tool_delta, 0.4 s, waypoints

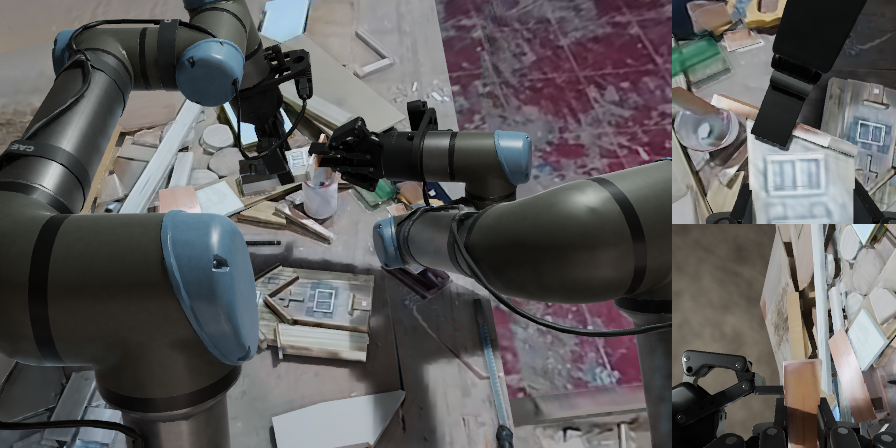R -27 776 797, -93 25 28, 23 97 -9, 21. L -78 781 776, 29 95 -8, 8 -11 -99, 63. Camera 990, 0 77 64, 100 0 0

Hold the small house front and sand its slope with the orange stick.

R486499501500499500479 L500500500500500500461
